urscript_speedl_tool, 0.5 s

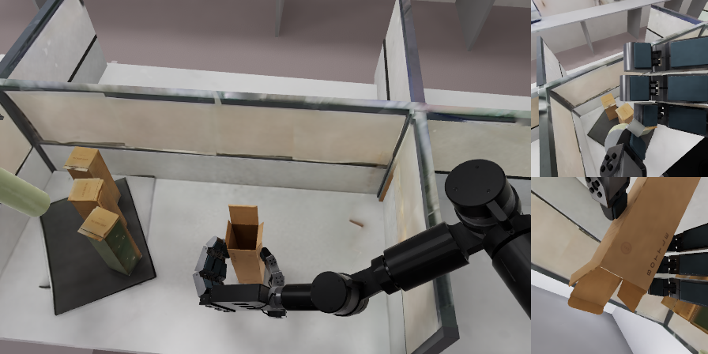R -40 885 427, 12 -6 99, 99 12 -11, 53, tips -107 -57 137, -125 -131 135, -90 -138 135, -66 -156 128. L -492 527 441, -15 76 63, 97 0 22, 0, tips -112 77 121, -89 86 111, -54 88 103, -34 108 97. Camera 1032, 0 81 59, 100 0 0

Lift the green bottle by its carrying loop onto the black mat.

speedl(in_tool([0.000, 0.000, 0.000, 0.00, 0.00, 0.00]), a=5) # right
rq_move(141) # right
set_thumb([0.000, 0.000, 0.000]) # right
set_index([0.000, 0.000, 0.000]) # right
set_middle([0.000, 0.000, 0.000]) # right
set_ring([0.000, 0.000, 0.000]) # right
speedl(in_tool([-0.106, 0.035, 0.153, -0.04, 0.00, 0.13]), a=5) # left
rq_move(255) # left
set_thumb([0.000, 0.000, 0.000]) # left
set_index([0.000, 0.000, 0.000]) # left
set_middle([0.000, 0.000, 0.000]) # left
set_ring([0.000, 0.000, 0.000]) # left
